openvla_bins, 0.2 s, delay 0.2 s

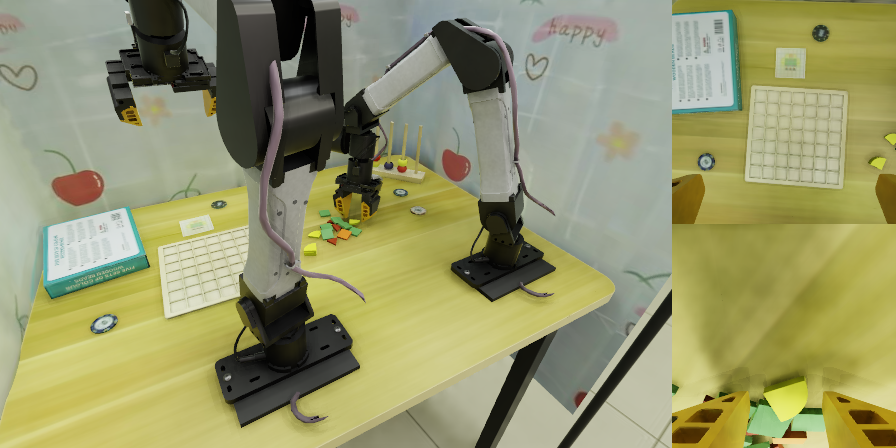R 45 -22 848, -8 92 39, 90 24 -37, 40. L -250 -172 549, -25 51 82, 87 -26 42, 94. Camera 474, 0 -83 -56

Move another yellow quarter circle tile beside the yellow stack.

127 127 128 128 128 128 109 128 128 128 128 128 128 255
